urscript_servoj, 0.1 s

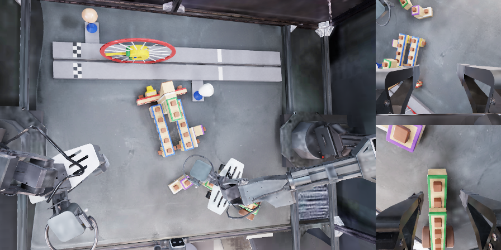R joints 18 12 18 1 60 48, -129 -114 64, -2 -3 -100, 86 -50 0, 50. L joints -17 -44 41 2 61 46, -57 230 250, -12 -52 -85, -46 78 -41, 49. Camera -4 197 870, 7 -27 -96, -2 -96 27
servoj([0.3090, 0.2174, 0.3062, 0.0128, 1.0489, 0.8384]) # right
rq_move(57) # right
servoj([-0.2968, -0.7720, 0.7109, 0.0422, 1.0605, 0.8061]) # left
rq_move(59) # left

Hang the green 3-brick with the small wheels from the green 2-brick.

servoj([0.3062, 0.2586, 0.2871, 0.0304, 1.0412, 0.8448]) # right
servoj([-0.2930, -0.8450, 0.7687, 0.0156, 1.0111, 0.7732]) # left
rq_move(57) # left
